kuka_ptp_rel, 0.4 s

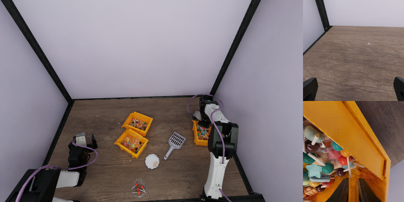R joints -10 128 105 -61 21 -56, 435 -445 51, 2 -38 -93, 69 -66 28, 11. L joints -4 89 13 62 -16 -2, 361 331 97, 95 21 -23, 20 -98 -5, 87. Camera -55 -30 873, 66 -5 -75, -5 -100 1

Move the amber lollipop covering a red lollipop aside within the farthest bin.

R: PTP_REL {A1 -0.27, A2 1.21, A3 -1.30, A4 2.02, A5 -0.31, A6 -0.16}
R: GRIP(10.6)
L: GRIP(87.6)
